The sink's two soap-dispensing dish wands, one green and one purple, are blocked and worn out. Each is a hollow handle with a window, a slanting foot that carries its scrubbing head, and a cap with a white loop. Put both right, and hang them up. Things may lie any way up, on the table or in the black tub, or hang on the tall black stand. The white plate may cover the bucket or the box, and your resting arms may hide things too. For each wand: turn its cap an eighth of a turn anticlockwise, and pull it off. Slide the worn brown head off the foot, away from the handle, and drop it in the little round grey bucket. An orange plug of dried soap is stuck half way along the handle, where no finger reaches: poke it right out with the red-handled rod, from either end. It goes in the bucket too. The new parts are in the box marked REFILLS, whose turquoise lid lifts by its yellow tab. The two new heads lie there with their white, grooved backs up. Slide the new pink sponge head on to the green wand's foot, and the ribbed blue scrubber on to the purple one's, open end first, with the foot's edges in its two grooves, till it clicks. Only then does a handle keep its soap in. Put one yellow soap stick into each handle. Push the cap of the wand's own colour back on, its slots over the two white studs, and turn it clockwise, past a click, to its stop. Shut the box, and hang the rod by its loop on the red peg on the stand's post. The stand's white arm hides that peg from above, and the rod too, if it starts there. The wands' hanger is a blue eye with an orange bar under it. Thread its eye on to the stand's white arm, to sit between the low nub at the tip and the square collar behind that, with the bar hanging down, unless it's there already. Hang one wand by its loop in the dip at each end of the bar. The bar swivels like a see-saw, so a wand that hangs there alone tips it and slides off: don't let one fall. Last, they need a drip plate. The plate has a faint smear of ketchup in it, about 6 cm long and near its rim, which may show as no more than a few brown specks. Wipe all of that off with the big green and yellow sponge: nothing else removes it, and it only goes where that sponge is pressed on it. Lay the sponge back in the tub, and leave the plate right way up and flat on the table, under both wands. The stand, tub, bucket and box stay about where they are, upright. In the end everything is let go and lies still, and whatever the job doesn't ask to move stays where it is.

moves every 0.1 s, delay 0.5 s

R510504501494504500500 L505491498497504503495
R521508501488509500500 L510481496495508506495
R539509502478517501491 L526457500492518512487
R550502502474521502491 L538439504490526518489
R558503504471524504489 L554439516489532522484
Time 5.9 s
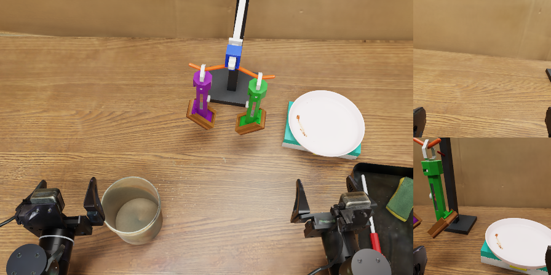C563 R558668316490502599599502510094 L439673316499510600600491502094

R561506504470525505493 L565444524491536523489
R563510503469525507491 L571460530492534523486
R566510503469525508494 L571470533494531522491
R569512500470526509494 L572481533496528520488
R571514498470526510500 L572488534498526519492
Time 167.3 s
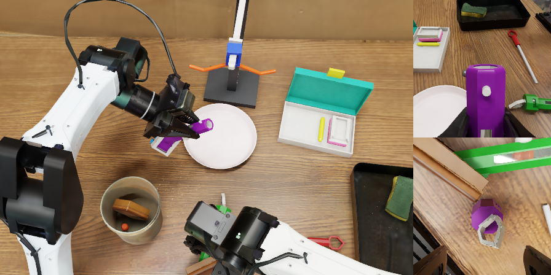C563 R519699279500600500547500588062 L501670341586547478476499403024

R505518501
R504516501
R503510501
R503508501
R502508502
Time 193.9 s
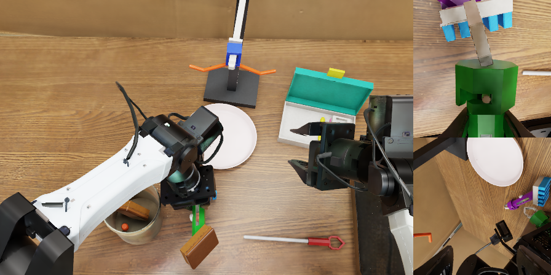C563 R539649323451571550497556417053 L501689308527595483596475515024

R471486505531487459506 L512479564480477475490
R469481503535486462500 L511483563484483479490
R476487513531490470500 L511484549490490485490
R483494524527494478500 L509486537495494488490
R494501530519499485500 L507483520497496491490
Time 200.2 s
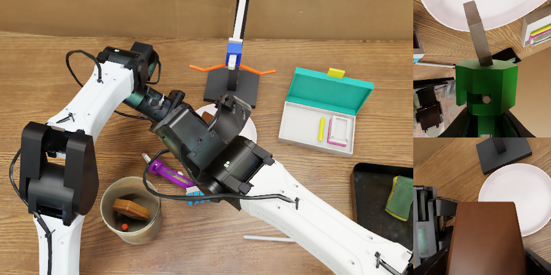C563 R503662336497573568586537464053 L503682346580554475548466581024

R500499500500500500495
R500499500500500500508
hold
hold
hold
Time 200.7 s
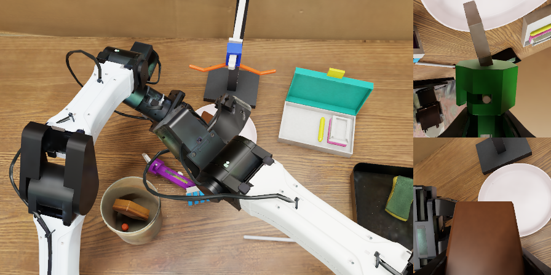C563 R503663336497573568586537464047 L503682346580554475548466581024

R498497497
R497496493
R496496493
R497493492
R496491490
R495490487
R494488485
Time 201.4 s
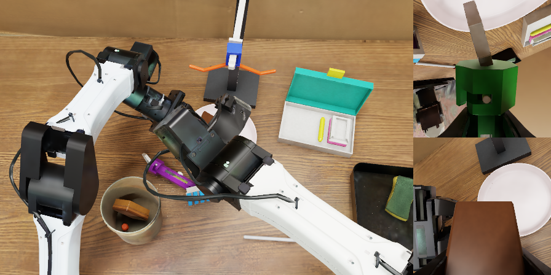C563 R503663336497573568586537464047 L503682346580554475548466581024

R493487483501499503500
R491486482501498503500 L499499502
R490485480501498504500 L498500503
R490484477501497504500 L497500503499497501490
R488483475501496504500 L495501504499497501490
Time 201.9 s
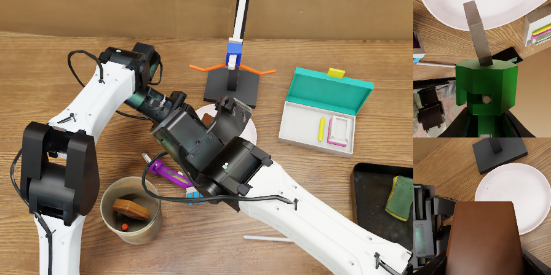C563 R504663335499573568586535463047 L504682345580555474549466580024

R488482474500496505500 L494501504498496502490
R488482474500496505500 L494501505498496502490
R489483478500497505500 L494501504498496501490
R490483479501497505500 L495500503498497501490
R490483479501497505500 L496500502498497501490
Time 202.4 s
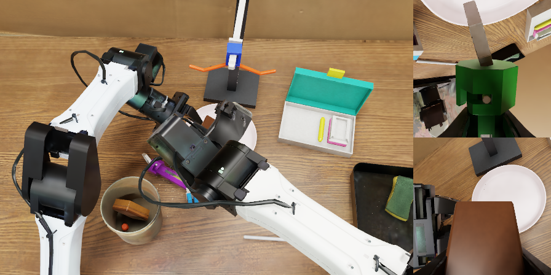C563 R504662333502573569585534461048 L505682344580553473550465579024

R491483479501497505500 L497499501
R492484479500498505500 L498499500
R493484481501498505500 L499498499
R494484482501499505500 L501498498
R494483483501499505500 L502497498
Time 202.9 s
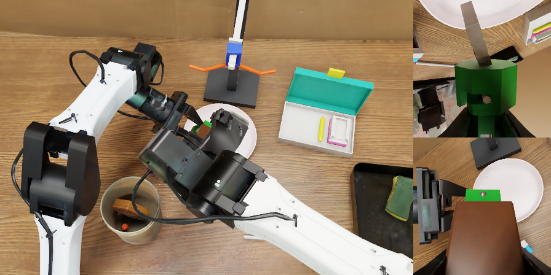C563 R502660327501573568586534462048 L504682345580554474549466580024

R494481486502500506500 L503497497502502499490
R494480490503501507500 L503497497502502499490
R495481491503501507500 L503498497502502499490
R495481490504501506500 L502498498502502499490
R495480489504500506500 L502497498502502499490
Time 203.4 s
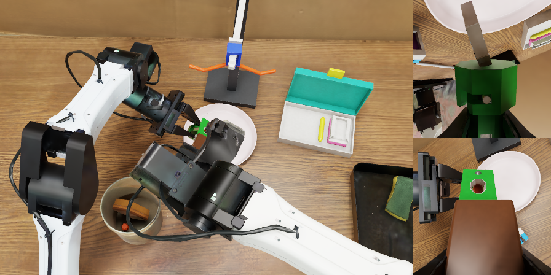C563 R501659321501575567588532464048 L503683346580555475547469583024

R495479489504500506500 L502497499
R497479493504501506500 L502497500
R498479496505501506500 L501498500
R499481497505501505500 L500498501
R499482497505501505500 L500498501
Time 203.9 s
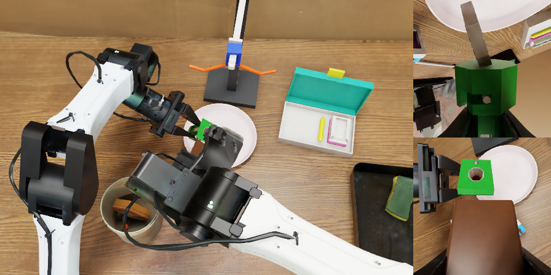C563 R500658317500576565587532463048 L503683346580554475547469582024

R499482497505501505500 L500498501
R499482497505501505500 L500498501
R500484498504501504500 L500498501
R501489500503501503500 L500498501
R500496500 L500498501
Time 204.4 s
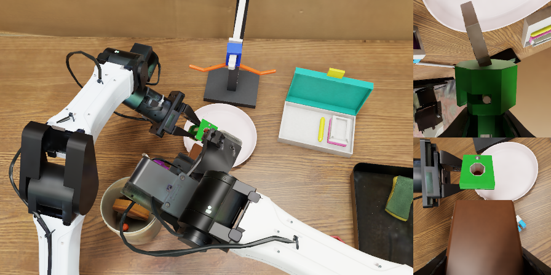C563 R499657316500576565587532463048 L503683346580554475548467582024

L500498501
L500498501
hold
hold
hold
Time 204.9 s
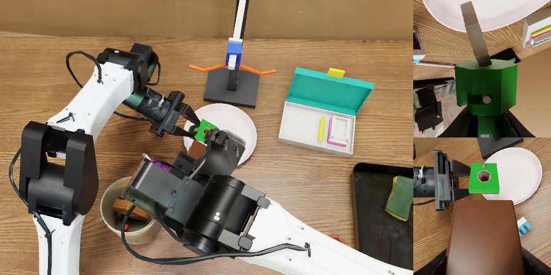C563 R499653315497573569585537464048 L503683346580554475548467581024

hold
R490506498498493499490 L493500504500498500490
R481510496496487499490 L485500508500496500490
R464520489493474497490 L469500516500491500490
R452531483491463495490 L453500524501487500490
R445540477492454493490 L444500526500484501490
R442546473494449491490 L444502524500485501490
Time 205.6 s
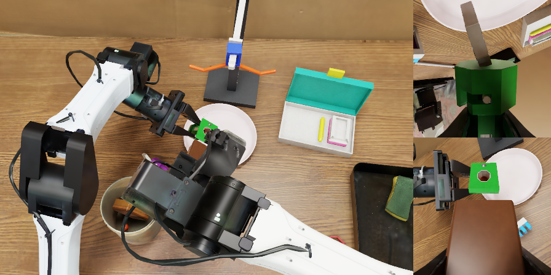C563 R499652315497572569585538464048 L503682346580554475548467581024

R444549471497448491490 L457504517499488501490
R447552470500448492490 L468505512499491501490
R465554475499460492490 L483505506499495501490
R481555479498472491490 L491505503
R493551485497483492490 L496505501
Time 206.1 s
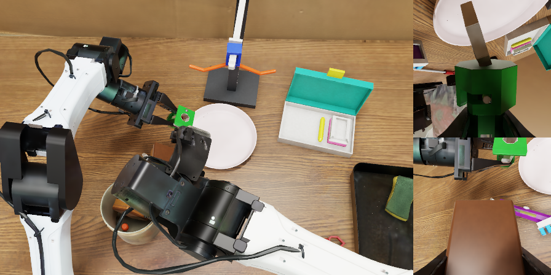C563 R482654314470571563589544493047 L489681354583554487535466587024

R497545490497489494490 L496505501
R499535492497493495490 L496505501
R500527494497495495490 L496505501
R500522495497496496490 L496505501
R500520495496496496490 L496505500
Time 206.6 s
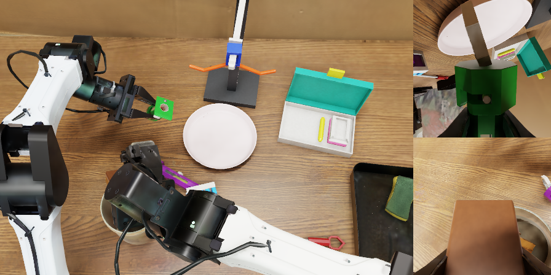C563 R465667307446571545584541535047 L480681358584554495528466590024

R500521495496496496490 L497505500
R500520495496496496490 L499505499
R501517496497497497528 L500504498
R501510498498498498528 L500504498
R501503500499499499517 L500503499
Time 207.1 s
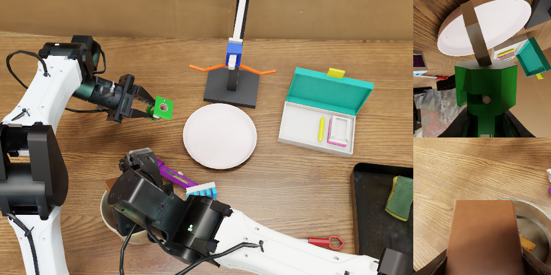C563 R465672307445572543583540539047 L479681359584554495527465590024

L500502499
hold
hold
hold
hold
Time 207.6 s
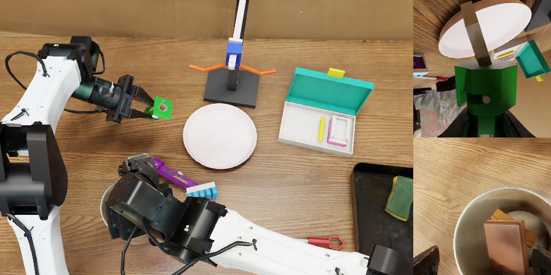C563 R465677305446575539583539541074 L479681359584555495527466590024

hold
hold
R500490500
R500480500
R503459505496505507500 L496494499506503501490
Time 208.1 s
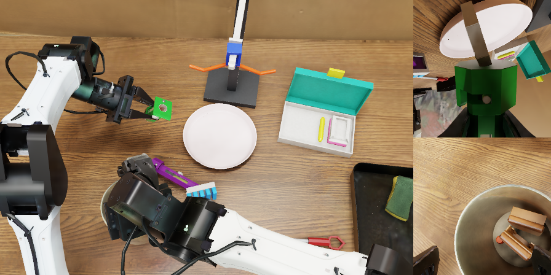C563 R465677304446575538582539541074 L479682358584555495527467590024

R506440511492509515500 L492487499513505502490
R516434515485515523500 L484478497526510504490
R522429515481519530500 L478468495537514507490
R524430510478519533493 L475464494545518509490
R525436505476517532493 L476467493549520511490
R524444501476514529494 L478474492550521513490
R522450499477512527500 L479478490549522514490
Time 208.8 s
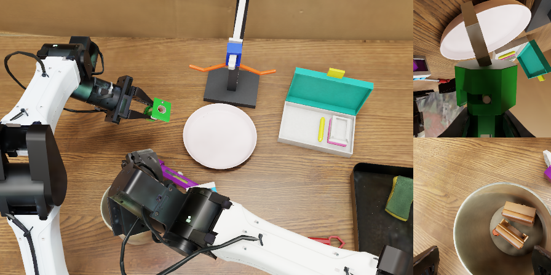C563 R468672305448578535584541534074 L478681358583555496529462588024

R518454496480509524500 L481479488548522515490
R517457495483507522500 L483479488549522517490
R514462494486505518500 L485479487548521518490
R511466495489504516500 L487479486548520519490
R505473495492503513500 L488481485547519520490
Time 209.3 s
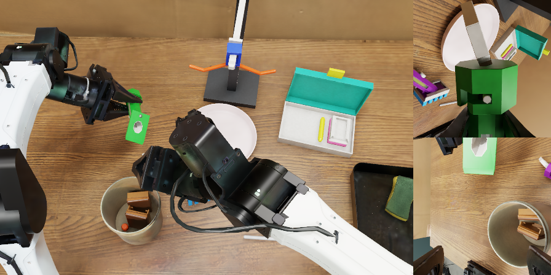C563 R480652313432565533569572500066 L468670355579561512548428550024

R501477496495502510500 L490482484546518521490
R500479497498502508500 L492483483545517523490
R499480499499502508500 L493484483545517524490
R499481501500502507500 L495486481544515525490
R499482500500501507500 L496487481544514526490
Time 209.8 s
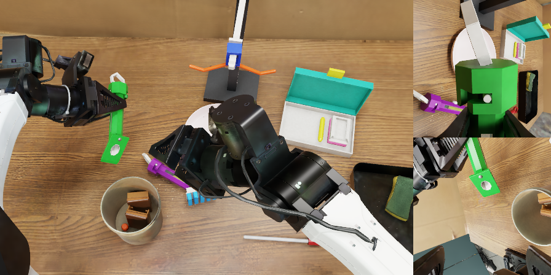C563 R485643313423556529552583477065 L462662350573560533566426488024

R499483501500501506500 L500488479543512527490
R499484501500501506500 L503489479542511527490
R499485503500502506500 L505491478541509528490
R498486504499502507500 L507493478541507529490
R493490503499502506500 L510494477540505529490
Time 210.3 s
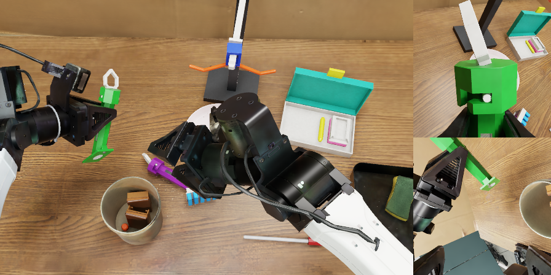C563 R485641313420554528547584472065 L459656343567550554573468440024

R488495502499501505500 L511495477540503530490
R484502503498500503500 L512498478538500529490
R482507504 L512499479537497529490
R482508503 L509501484529495524490
R482505503 L504501490523493520490
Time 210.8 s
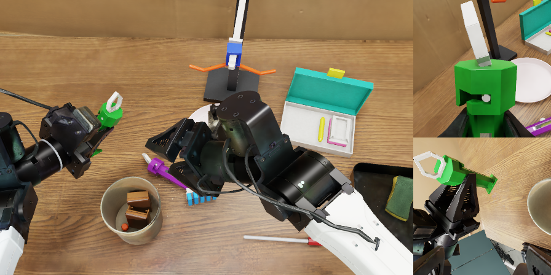C563 R484638314418550528542586471065 L460651334561531573565532431024

R488503501 L499500498514494513490
R493500501 L496500503508494508490
R497496500 L496499504504496505490
R498495499 L498498503503497503490
R498495499 L500498502502498502490
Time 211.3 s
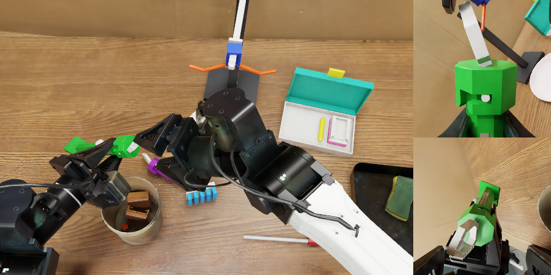C563 R478640316417548527540586470065 L466649323558509581545579459024

R498495499 L500498502
R498496499 L499498502
R499497499 L499498501
R500497500
R501498500
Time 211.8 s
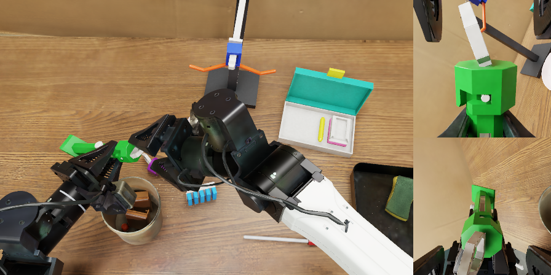C563 R476642317417549527540586469065 L466649322554506584540586468024

R501498500
R500498499
R501498499
hold
hold
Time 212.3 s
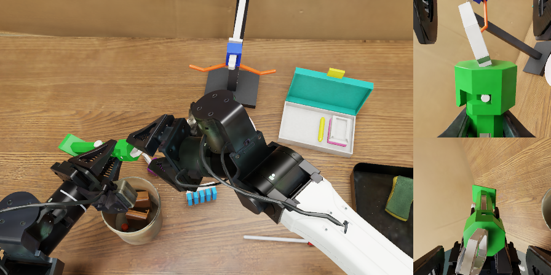C563 R475641317417548528540586469065 L466649323553506585540586469024

hold
hold
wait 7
R497503503500498500500
R494504505500497501500
R490506505500497501500
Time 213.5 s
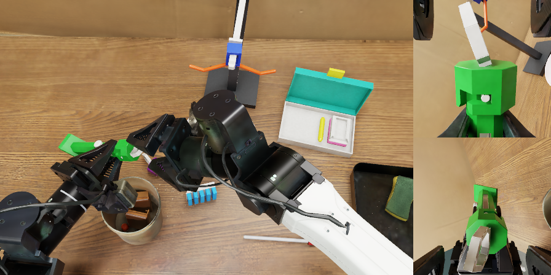C563 R476641317417547528539587469065 L466649323553506585540587469024

R488510503499497499500
R489513503498497498500
R489512503498497498491
R488510503499497499491
R487508502
R486508502
R486508502
R488507503
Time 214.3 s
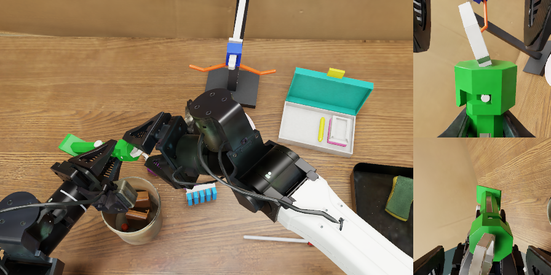C563 R474641318416546528538587470063 L466649323553506585540587469024

R491505503
R493503504
R494502503
R494502503
R495500503
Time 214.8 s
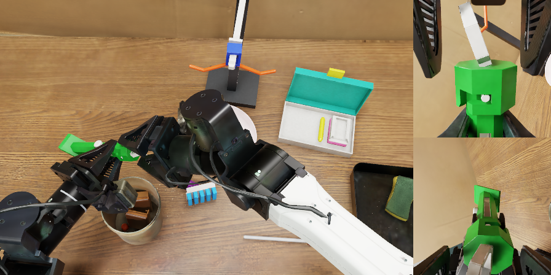C563 R471643318415546526539587471057 L466649323553506585540587469024

R497498502
R498497501501500501460
R499498500501500500460
R500499500500500500464
R500500500500500500464
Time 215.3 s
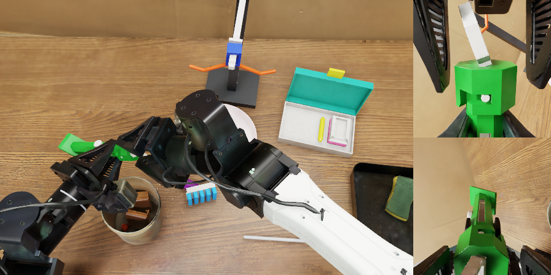C563 R470645319416547525540587470057 L466649323553506585540587469024

R500500500500500500464
hold
hold
R500500500505498499490
R500500500510495497490
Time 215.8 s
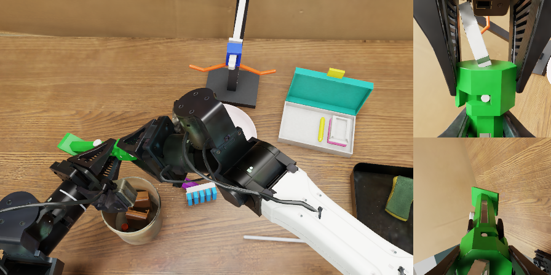C563 R469644319415547525539587471036 L465648323552505585540587470024

R500500500519491495490
R500500500526487493490
R500500500531484492490
R500499499534482491490
R500499499536481491490
R500499499536481491490
R500499499531484492490
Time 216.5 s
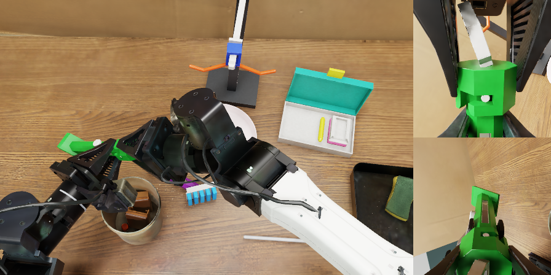C563 R469645319415547525543588481036 L465648323552505585540587470024

R500499500525487494490
R500499499516491496490
R500499499510494498490
R500499499505497499490
R500499499503498500490
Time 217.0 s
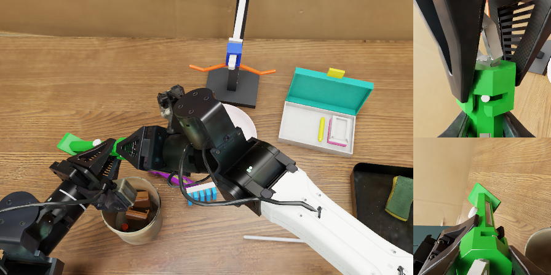C563 R469645319415547525553581525036 L465648323552505585540587470024

hold
hold
R501500500
R501501501502499500490
R503500501
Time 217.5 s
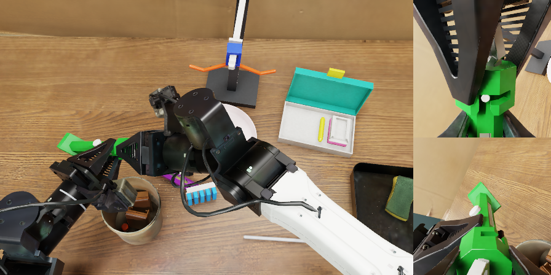C563 R469645319415547526553573542036 L465648323552505585540587470024

R504500501
R506499501
R507499500
R508498499501500500490
R509497498502499500490
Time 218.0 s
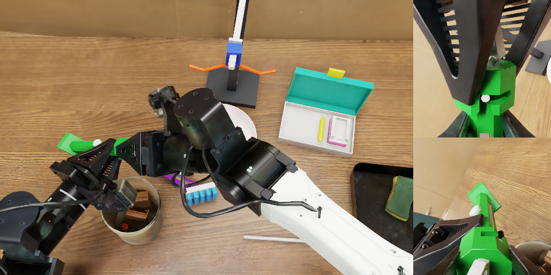C563 R469645319415547526553572544036 L465648323552505585540587470024

R511495497499501501490
R513494497495503502490
R515493497498501501490
R516492497502499500490
R517490497502500501490 L498501502
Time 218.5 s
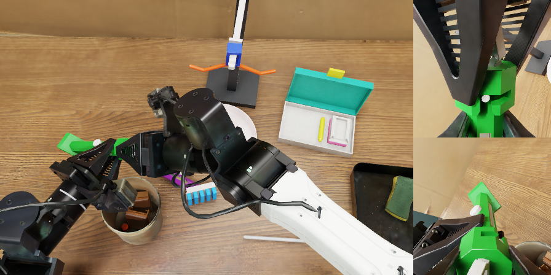C563 R469645319415547525553571546036 L465648323552505585540587470024

R518489497501501501490 L497501502
R518490498499502502490 L496501503
R519488498 L495501503500497500490
R519487498 L495502503500497500490
R520487498 L495503503499497500490
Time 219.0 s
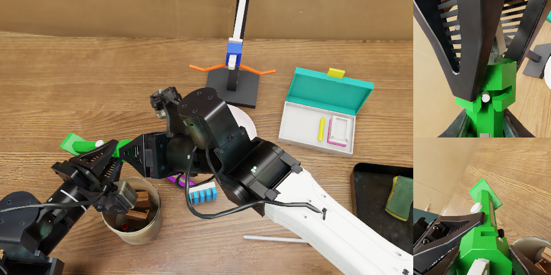C563 R470644318415548524553571546036 L467648322555505584539587469024

R517489498 L495503503499497500490
R512494499 L498503501
R509500499
R509502500
R509502500
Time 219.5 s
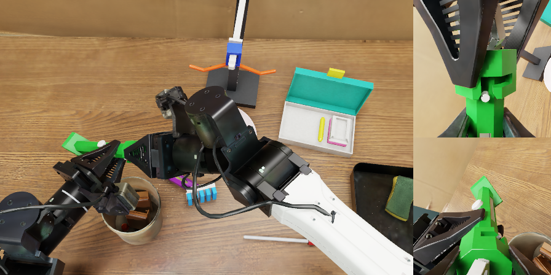C563 R473643317415548523553571546036 L467648322555505583539587469024

R509502500
R507503499
R505504498
R503505499
R501504500
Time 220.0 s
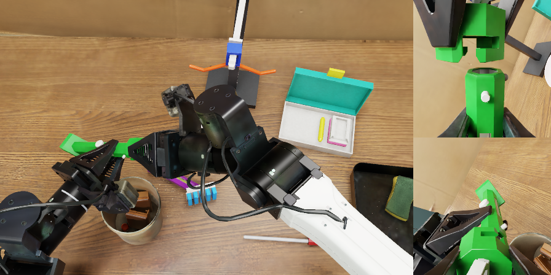C563 R475640316415546525552572547036 L466649323553506584539587469024

hold
hold
hold
R510498498499501499490
R519496497498502498490
